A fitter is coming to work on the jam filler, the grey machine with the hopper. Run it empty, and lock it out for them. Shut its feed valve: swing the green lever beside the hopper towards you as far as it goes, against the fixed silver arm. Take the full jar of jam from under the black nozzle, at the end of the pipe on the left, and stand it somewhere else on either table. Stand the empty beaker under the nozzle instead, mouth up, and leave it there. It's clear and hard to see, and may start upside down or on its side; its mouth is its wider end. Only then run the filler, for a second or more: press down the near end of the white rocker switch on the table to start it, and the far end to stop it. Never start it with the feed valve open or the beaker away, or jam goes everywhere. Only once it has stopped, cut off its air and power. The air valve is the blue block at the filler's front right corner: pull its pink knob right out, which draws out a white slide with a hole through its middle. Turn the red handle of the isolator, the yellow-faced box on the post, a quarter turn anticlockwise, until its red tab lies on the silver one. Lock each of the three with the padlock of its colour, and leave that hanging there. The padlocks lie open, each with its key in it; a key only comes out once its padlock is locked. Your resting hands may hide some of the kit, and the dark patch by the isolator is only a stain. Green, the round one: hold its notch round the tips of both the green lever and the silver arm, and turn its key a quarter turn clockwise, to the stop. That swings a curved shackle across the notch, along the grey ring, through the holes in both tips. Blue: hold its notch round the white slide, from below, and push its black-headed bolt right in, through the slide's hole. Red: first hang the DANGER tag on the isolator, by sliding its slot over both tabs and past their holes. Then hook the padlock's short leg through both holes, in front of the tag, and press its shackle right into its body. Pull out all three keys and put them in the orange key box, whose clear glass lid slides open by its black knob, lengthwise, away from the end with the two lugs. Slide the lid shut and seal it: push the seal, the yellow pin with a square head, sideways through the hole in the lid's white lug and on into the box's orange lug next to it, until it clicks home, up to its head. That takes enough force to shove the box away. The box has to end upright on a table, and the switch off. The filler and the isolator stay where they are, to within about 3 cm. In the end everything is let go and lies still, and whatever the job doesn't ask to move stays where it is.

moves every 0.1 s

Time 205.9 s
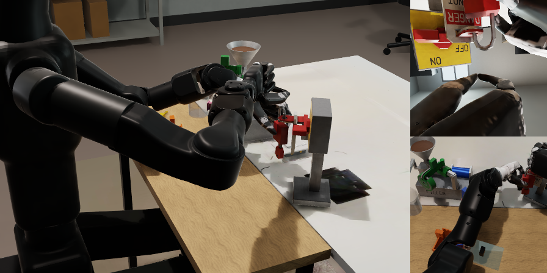C529 R549631535592524531470494595000e504617440 L548657538526562426594501533019e452649560

R495511505497497501500
R496510504497497501500e502493502
R498506502e502491501
R499502501
R501502501
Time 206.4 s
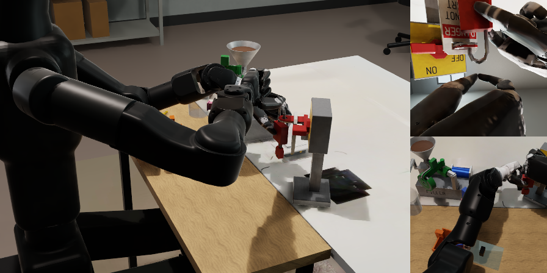C529 R548636537591526533467496594000e505616442 L548657538526562426594501533019e452649560

R500506500
R500508500
R499506500
R499505501
R499502501
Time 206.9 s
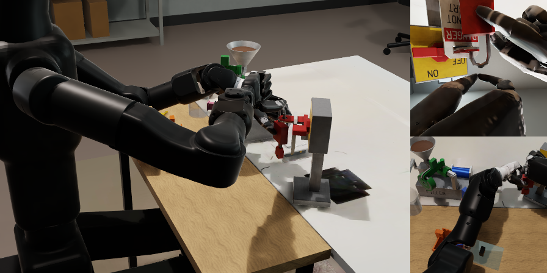C529 R548637537591526532467496594000e505617442 L548657538526562426594501533019e452649560

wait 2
R499502500 L500498500
R499504500 L500497500
R499506501 L501496501
R500507501 L501495501
R500506500 L500495501
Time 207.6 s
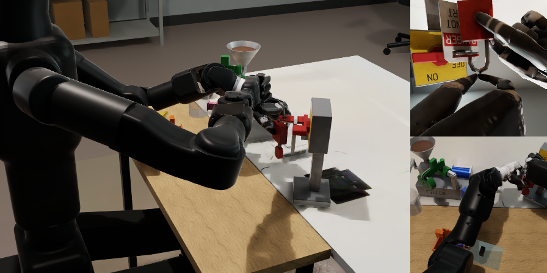C529 R548639537591525533467496594000e505618442 L547657538525562425595501532019e452648560

R500506500 L501493502
R500507499 L502492502
R500509499 L502491502
R500511499 L502490501
R499512499 L502490501e502497495
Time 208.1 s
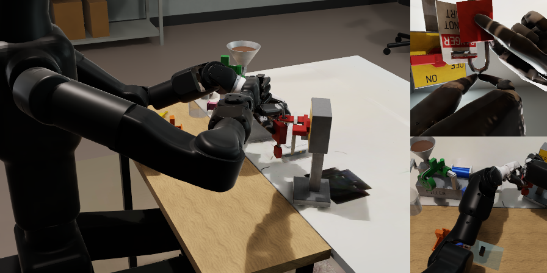C529 R548639537591523534467495594000e504619442 L547657538524563426594503533019e452648560

R499511498 L502490501e501498495
R500510498 L502491500
R500509498 L502492500
R500509498 L502492501
R500508498 L502492501
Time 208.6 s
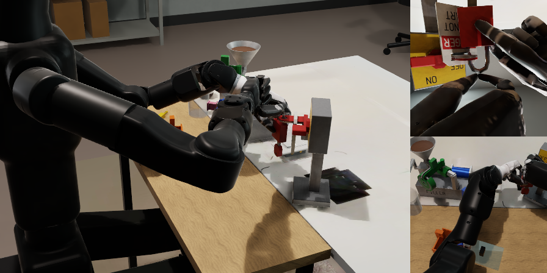C529 R548640538591524533467495594000e504620442 L547656538524562426594502533019e453648559

R500508498 L502494501
R499506498 L501497500
R499504499
R500502499
R500502499
R499502499
R499502499
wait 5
R500503500 L501498501
R500504500 L500498501500499500490
R500504500 L500498500
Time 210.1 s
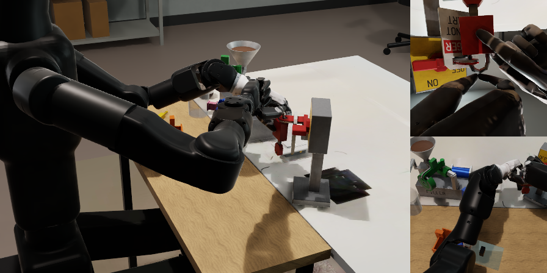C529 R548641537591525533467496594000e504620442 L547655538525562425594502533019e453647559

R500503500 L500498500
R500503500 L501498501
R500503500 L500498501
R500503500 L500498500
R500503500 L500498499
R500503499
R500503499
R500503499
R500504499
R500504499
R500504499
R500504499
R498494498
